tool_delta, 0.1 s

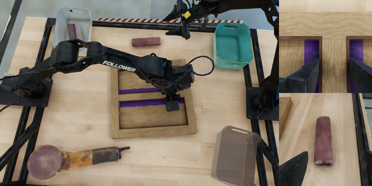R 128 707 579, -82 57 -5, -6 1 100, 66. L 153 763 289, 44 90 3, 6 0 -100, 36. Camera 795, 1 93 36, 100 -1 0

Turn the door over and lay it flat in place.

R500500500500500500501 L495500506501496500464
